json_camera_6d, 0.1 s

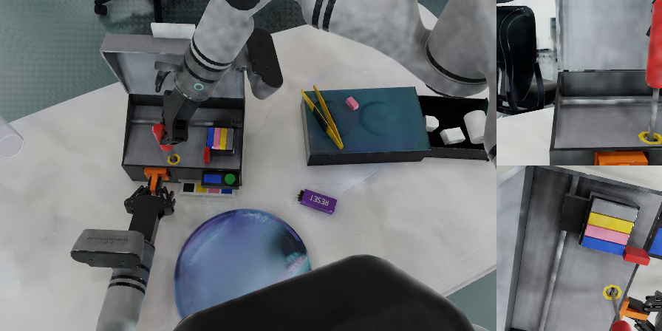R -137 -54 621, -45 43 78, 20 90 -38, 20. L -179 36 720, 5 -75 66, 100 4 -3, 10. Camera 725, 0 -42 -91
{"right": {"position": [-0.137, -0.054, 0.621], "rotation": [0.868, 0.013, 0.497, 0.202, 0.904, -0.377], "gripper": 0.020}, "left": {"position": [-0.179, 0.036, 0.720], "rotation": [0.006, -0.664, -0.748, 0.999, 0.039, -0.027], "gripper": 0.010}}

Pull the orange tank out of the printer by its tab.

{"right": {"position": [-0.137, -0.054, 0.621], "rotation": [0.868, 0.014, 0.496, 0.201, 0.904, -0.377], "gripper": 0.007}, "left": {"position": [-0.181, 0.049, 0.713], "rotation": [0.009, -0.663, -0.749, 0.999, 0.038, -0.022], "gripper": 0.000}}
